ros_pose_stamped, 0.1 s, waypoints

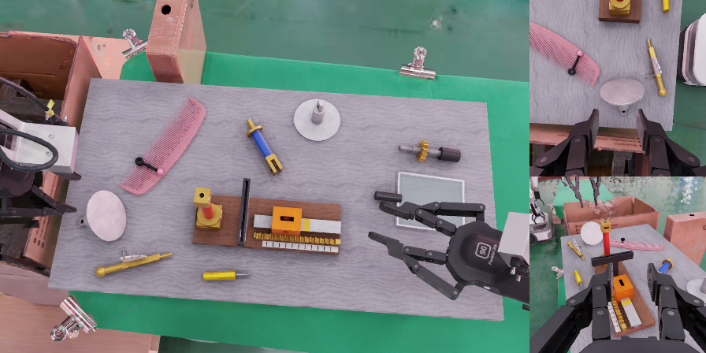R 412 -133 347, 32 92 -21, 95 -32 1, 35. L 435 290 299, 3 -28 -96, -100 -6 -2, 42. Camera 232 3 990, 34 3 -94, 8 -100 0
right_pose: {position: {x: 0.4118, y: -0.1327, z: 0.3466}, orientation: {x: -0.632, y: -0.456, z: -0.511, w: 0.363}}
right_gripper: {position: 0.0353}
left_pose: {position: {x: 0.4347, y: 0.2902, z: 0.2993}, orientation: {x: 0.719, y: -0.680, z: 0.109, w: 0.091}}
left_gripper: {position: 0.0421}

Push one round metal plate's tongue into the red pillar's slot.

right_pose: {position: {x: 0.4117, y: -0.1323, z: 0.3464}, orientation: {x: -0.631, y: -0.457, z: -0.511, w: 0.363}}
right_gripper: {position: 0.0359}
left_pose: {position: {x: 0.4293, y: 0.3213, z: 0.2721}, orientation: {x: 0.731, y: -0.663, z: 0.126, w: 0.099}}
left_gripper: {position: 0.0418}
